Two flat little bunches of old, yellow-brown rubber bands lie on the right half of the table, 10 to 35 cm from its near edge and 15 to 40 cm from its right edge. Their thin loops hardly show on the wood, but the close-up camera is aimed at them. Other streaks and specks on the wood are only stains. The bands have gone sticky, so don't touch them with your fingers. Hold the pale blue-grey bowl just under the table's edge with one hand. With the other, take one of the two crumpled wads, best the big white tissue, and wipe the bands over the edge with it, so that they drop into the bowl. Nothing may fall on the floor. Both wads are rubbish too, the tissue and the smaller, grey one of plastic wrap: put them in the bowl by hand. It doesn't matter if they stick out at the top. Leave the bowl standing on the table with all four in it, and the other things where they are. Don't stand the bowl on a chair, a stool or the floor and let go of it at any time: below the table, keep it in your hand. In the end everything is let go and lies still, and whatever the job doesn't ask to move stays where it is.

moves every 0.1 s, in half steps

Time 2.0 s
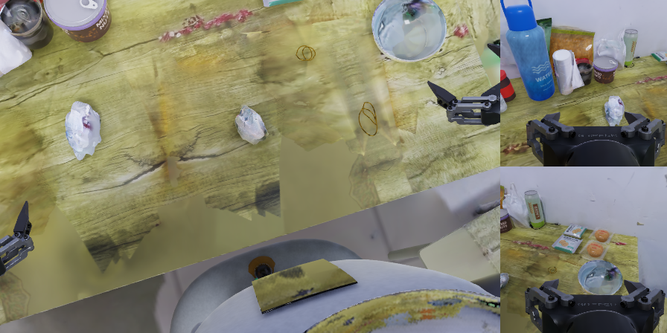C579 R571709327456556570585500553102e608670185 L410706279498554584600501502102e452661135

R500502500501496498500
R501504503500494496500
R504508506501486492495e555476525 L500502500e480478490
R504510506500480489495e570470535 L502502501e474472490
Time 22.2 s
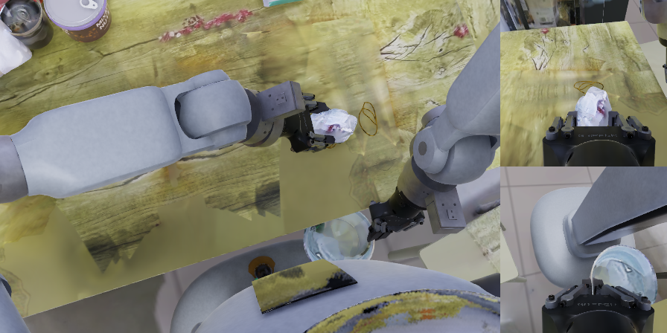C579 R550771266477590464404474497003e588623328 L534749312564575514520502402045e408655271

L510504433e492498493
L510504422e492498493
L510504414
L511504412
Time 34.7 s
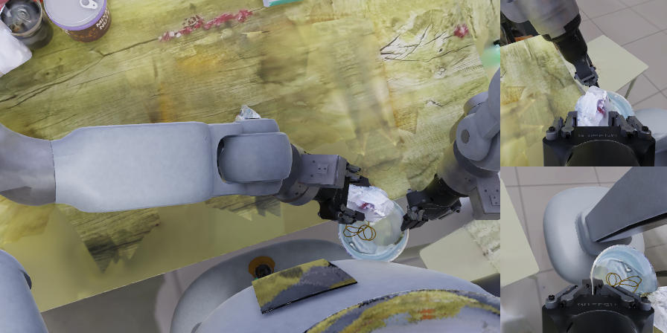C579 R565771270477590464404474497003e595618326 L547749280565575490483501401044e416657276

L493504478
L494504481
L494504481
L495504479e500490506
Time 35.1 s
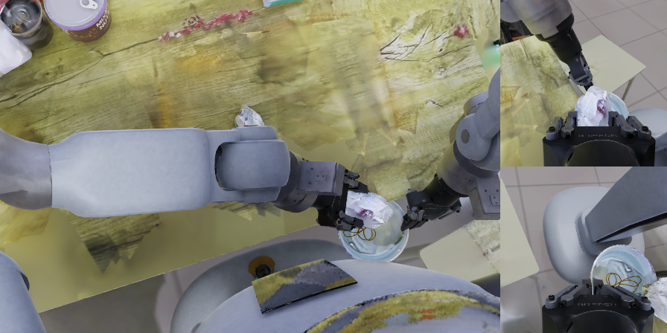C579 R565771270477590464404474497003e595618326 L546749277565575490484501401044e415657276

L495506483e503486510
L495506483
L495504483
L495504483
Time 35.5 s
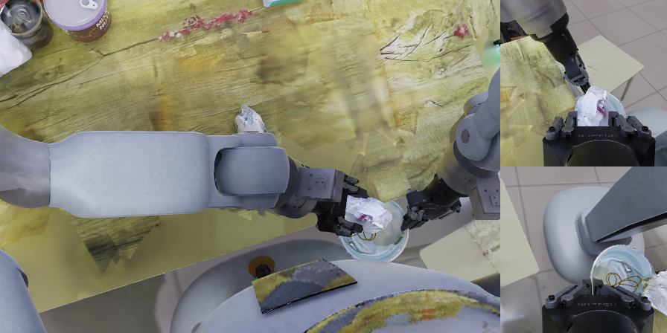C579 R565771270477590464404474497003e595618326 L546750275565575489483501401044e415655277

L495504490
L498504495
L498504495
L500500500
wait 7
R502500494 L497494501
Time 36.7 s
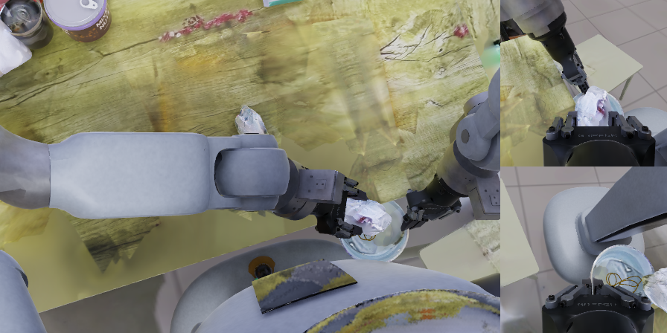C579 R565772270477590464404474497003e596618326 L546750275565576489483500401044e415655277

R506500489 L494486504
R515500476500504500497 L488472510503498499500
R524498464500508500497 L485460518503496497500
R529490455498510499497 L474452524503490497500e466460494
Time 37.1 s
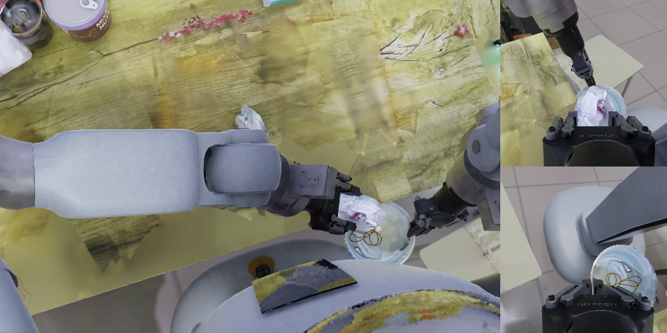C579 R569771266475591466403474500003e599619325 L542745277565576491486500401044e411652275

R529480455498510499497 L465450532504484500500e458456487
R524462464498512499497 L455456535506478500500
R521446473500516500497e551452472 L453460534505474498500
R509460486500510500497e540462479 L471472521503482497500
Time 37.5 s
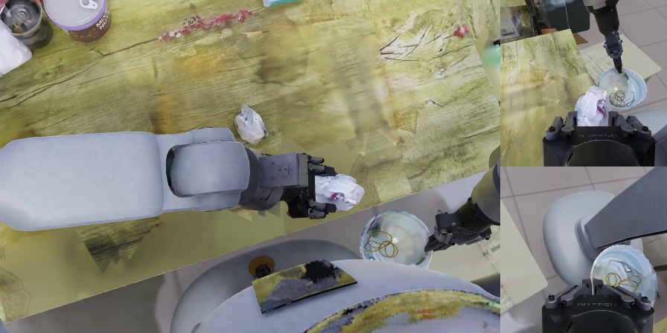C579 R574764260473591467404474509003e606613321 L532738284564577504502503400044e401646270

R508454490500510500497 L475474521505484498500e473472486
R507438498500512500497 L467472526505480498500e470466483
R508440495500514500497 L464474527506482500500
R505438498500514500497 L468474524505480498500
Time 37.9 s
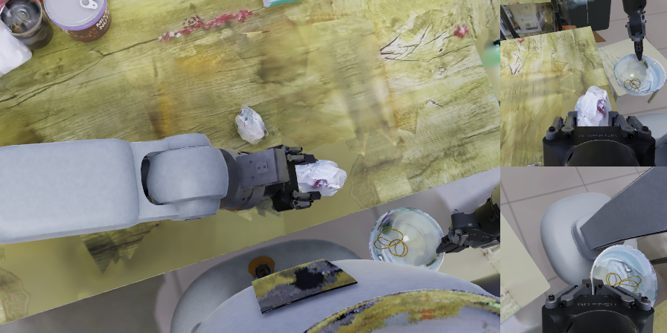C579 R575753259470591470405474516003e611602317 L525734289563576515515506401044e396641265

R507432498500516500497 L462470528505476498500
R503444499500512500497 L468476524504480500500e477472481
R495450513500514500497 L473474520505484498500e485466490
R485448529500520500497e500432470 L469472527507482498500
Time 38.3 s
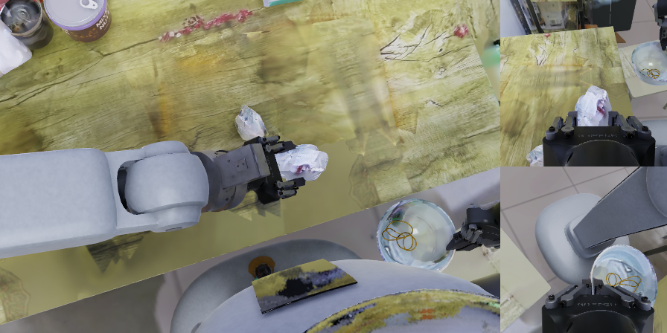C579 R575742261467590473407474527003e611590312 L518730295560576526530509405044e391637261

R475464550500522500497e505446470 L473480520504486500500
R465480560500522500497 L488484510503492499500
R468490557502516501497 L494488511503494499500e500474506
R466496556502514501497 L500490506e503470516
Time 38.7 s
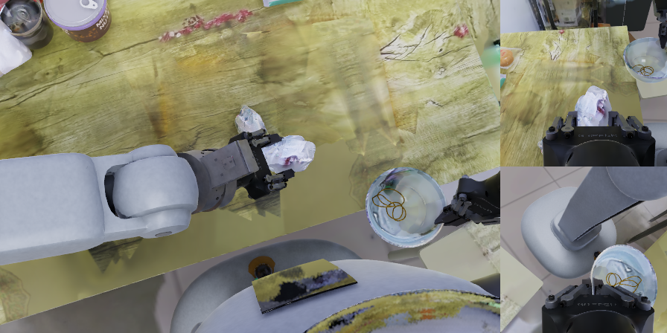C579 R569738271464590478412475541003e612583308 L514729297558576531536510407044e389635259

R464500561502516501497 L504492501
R460500568502518501497 L504494500
R476500542502510501497 L504494501
R473500543502510501497e516504491 L506494502e507476515
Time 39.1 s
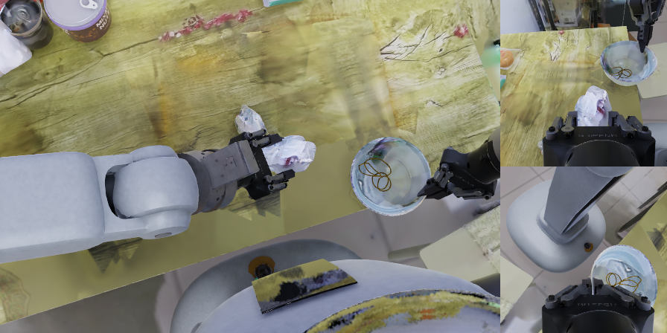C579 R563738281462591482417475549003e612582308 L514728297558575531536510407044e389633260

R465500553500516500497e518508492 L503494503e508470518
R458500568502516501497
R473500543502510501497
R479504533502508501497
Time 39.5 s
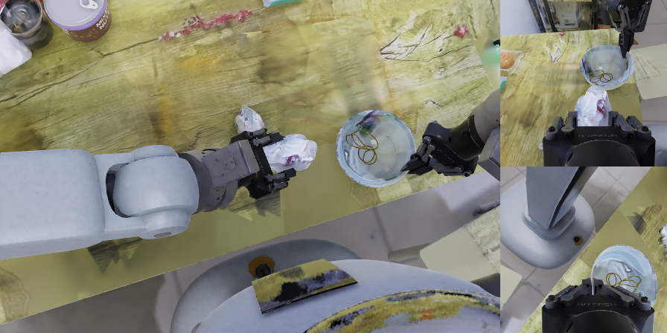C579 R557738291460591486422474557003e614584307 L515728297558575531536511407044e390630262

R480506531500510500497 Le507476515
R479506535500508500497 Le508472518
R483506528500506500497
R488508521500506500497e510516502
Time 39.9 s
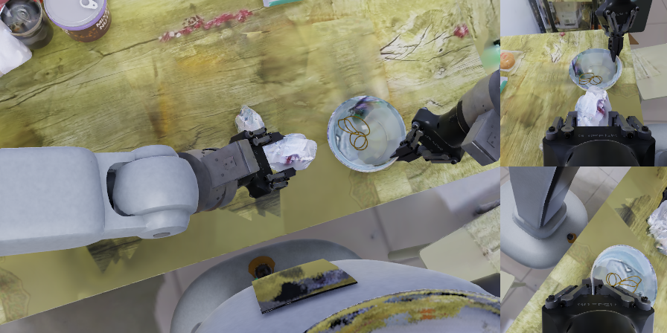C579 R554739297459591488426474562003e614586308 L514728297558575531536511407044e391627264

R490510515e510516502
R491510512500504500497
R494510511 Le508480512
R497508508 Le508480514
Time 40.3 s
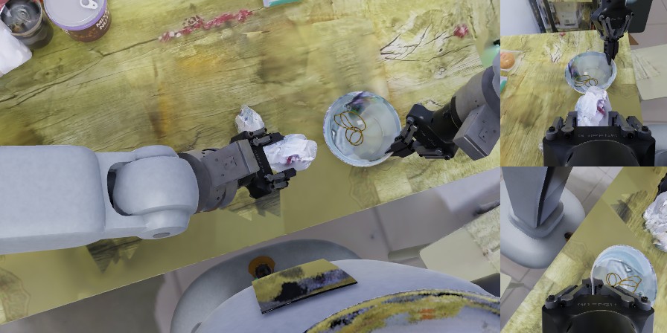C579 R552741299459591489427474563003e615588309 L515728297558575531536511407044e392626265

R499508504500502500514
R499510502500502500506
R500510500
R501508503500500500507
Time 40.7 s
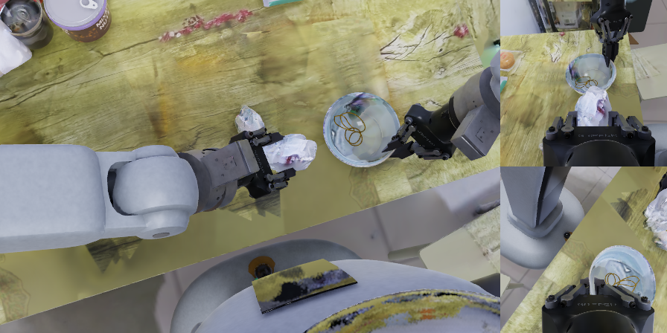C579 R552743299459590489427474564009e615590310 L514728297558575531536511407044e392625265

R502506501500500500508
R500504500501500498514
R500502500501500498510 Le504490506
R498502499500500500506 Le504490506
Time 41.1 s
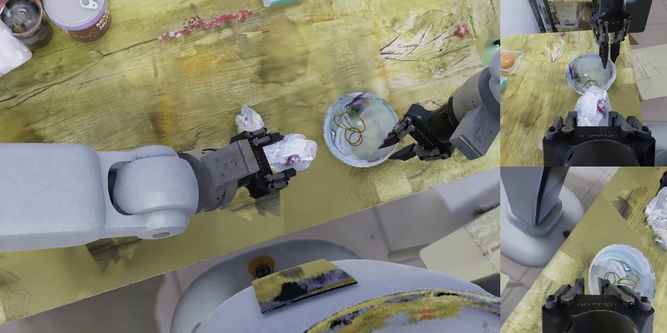C579 R552743300459591490427474564022e615590310 L515728297558575531536511407044e393624266

hold
hold
hold
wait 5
R506488500
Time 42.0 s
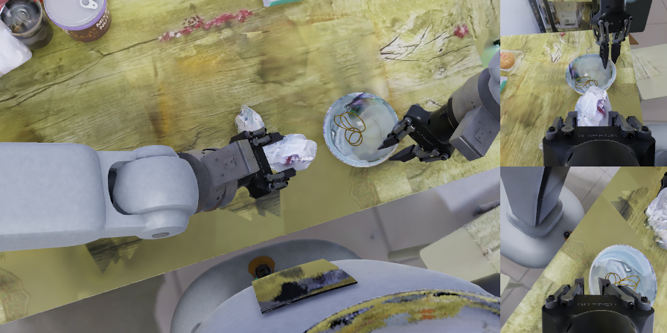C579 R552743299459591490427474564023e615589309 L514728297558575531536511407044e393624266

R512478502
R519456505 L504500500
R528440506496502499500 L508500501
R534442511491506497500 L535500509506502502500
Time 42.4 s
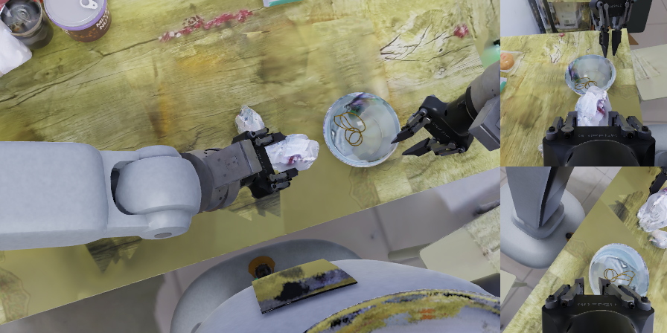C579 R556734300459590487428477565023e616581304 L516728298558575532536512407044e394624268

R535452515486510493500e497450467 L560500516511502504500
R525474513491508495500 L546500508508502503500
R516484514491508495500 L543500510505500504500
R519488507483510494500 L553502518509500505500e560516552
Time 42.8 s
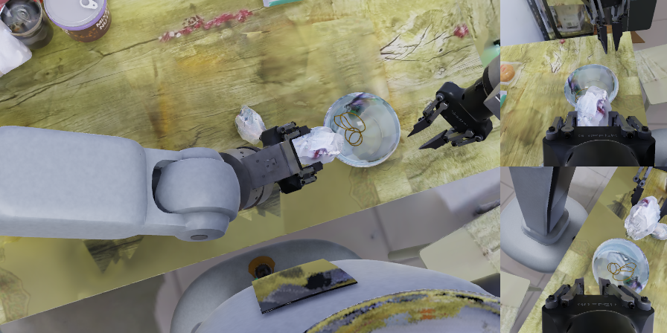C579 R561729301462591481432487572023e615575301 L527727300556575536535518408044e403629276

R522486515484510492500 L575496517511502504500e578518561
R516490514491506495500 L544500514508500503500
R515490512491512497500 L545510512508502503500
R517486513486520497500 L553524518509500505500e568528536
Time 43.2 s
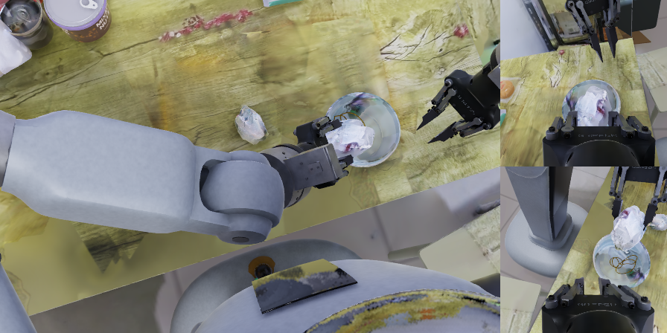C579 R564727303463590475438496579023e613574301 L538728303554574540533525409044e415632285

R519490513490514498500 L547518511505500504500e559518530
R515490516496520500511e521500482 L526532512
R513488518497532503511 L519550513
R515488518498536506515 L514552507
